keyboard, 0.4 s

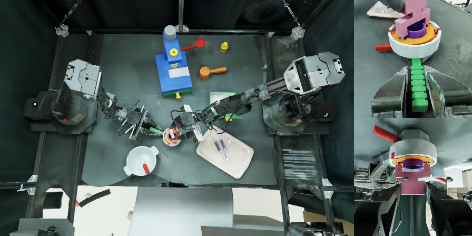R -6 895 190, -78 55 -30, 35 -1 -94, 37. L -69 964 210, 90 25 -35, -36 0 -93, 16. Camera 983, 1 96 27, 100 -1 0

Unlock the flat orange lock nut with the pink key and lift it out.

R> d2 x37 L> x16
